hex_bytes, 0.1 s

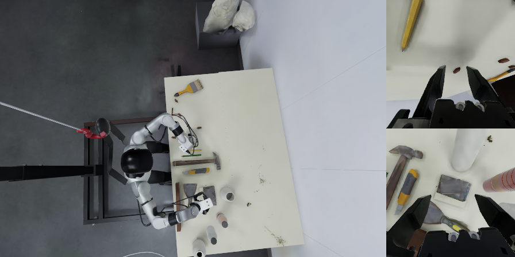R 83 1242 -198, 51 83 23, 41 0 -91, 81. L 9 1309 187, 14 92 36, -70 -17 70, 39. Camera 1360, 1 98 19, 100 -1 0

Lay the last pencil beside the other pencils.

80080080080080080000A7D189C82B7BF82A783886
